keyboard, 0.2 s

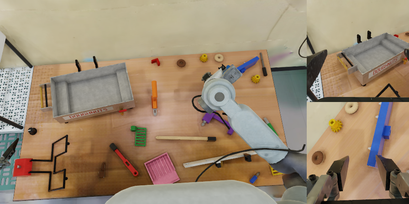R 239 856 451, 17 80 57, 71 31 -64, 41. L -429 647 173, 33 24 91, 94 2 -34, 101. Camera 965, 0 92 38, 100 0 0

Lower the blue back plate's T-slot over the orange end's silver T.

R> d4 f10 w17 k3 e2 l4
